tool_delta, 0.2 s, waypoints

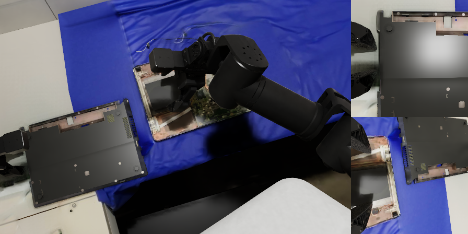R -31 924 301, -47 88 -7, -16 0 99, 90. L -445 1004 121, 15 99 4, 26 0 -96, 38. Camera 1020, 0 97 24, 100 0 0

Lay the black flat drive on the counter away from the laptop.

R476530481497499504503 L500500500500500500499
